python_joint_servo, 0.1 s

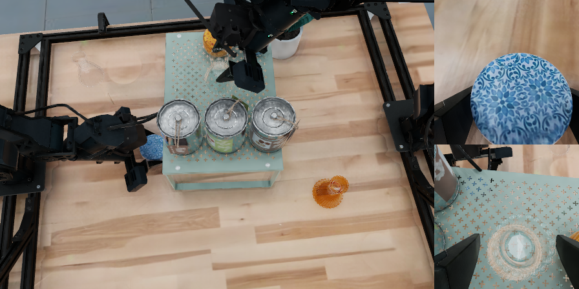R joints -16 100 91 -44 -11 -13, 105 -13 219, -1 61 -79, 100 2 0, 62. L joints -2 83 14 25 -8 -9, 20 153 18, 13 -70 -70, -98 -19 0, 64. Camera -263 24 775, 35 -2 -94, -10 -99 -2
right.servo_j([-0.277, 1.747, 1.584, -0.771, -0.195, -0.223])
right.gripper.move(0.062)
left.servo_j([-0.027, 1.442, 0.252, 0.441, -0.147, -0.154])
left.gripper.move(0.064)

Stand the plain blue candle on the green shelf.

right.servo_j([-0.278, 1.735, 1.588, -0.787, -0.197, -0.226])
left.servo_j([-0.026, 1.415, 0.259, 0.408, -0.146, -0.154])
left.gripper.move(0.023)
